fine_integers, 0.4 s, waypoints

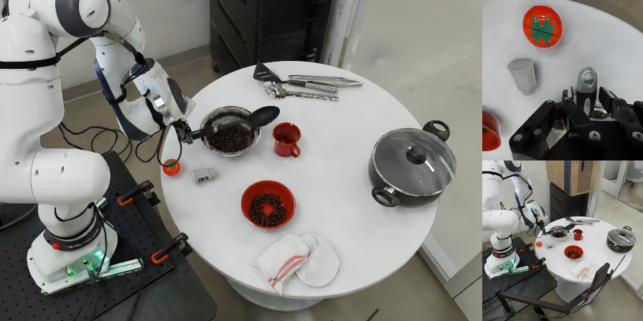R 413 199 89, 25 -9 -96, 35 94 0, 42. Camera 48 -615 1272, 32 45 -83, 82 -57 0
41339,19898,8929,5157,28328,-726,4226

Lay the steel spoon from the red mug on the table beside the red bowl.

42645,18819,18107,11288,27035,-1208,4194
